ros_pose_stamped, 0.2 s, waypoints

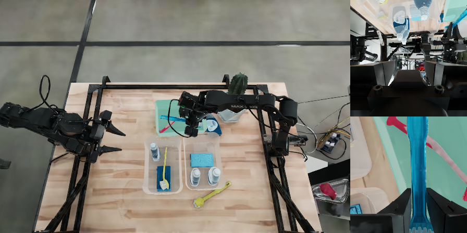R 107 -46 125, 8 31 -95, 97 -23 0, 13. L -49 212 294, -12 -87 -47, 99 -15 3, 49. Camera -297 13 1043, 42 0 -91, 0 -100 0
right_pose: {position: {x: 0.1072, y: -0.0464, z: 0.1245}, orientation: {x: -0.775, y: -0.611, z: -0.129, w: 0.101}}
right_gripper: {position: 0.0126}
left_pose: {position: {x: -0.0493, y: 0.2121, z: 0.2936}, orientation: {x: 0.654, y: 0.554, z: -0.383, w: 0.345}}
left_gripper: {position: 0.0494}

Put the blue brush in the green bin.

right_pose: {position: {x: 0.1372, y: -0.0411, z: 0.1057}, orientation: {x: -0.809, y: -0.564, z: -0.137, w: 0.097}}
right_gripper: {position: 0.0000}
left_pose: {position: {x: -0.0492, y: 0.2118, z: 0.2937}, orientation: {x: 0.654, y: 0.554, z: -0.383, w: 0.345}}
left_gripper: {position: 0.0502}
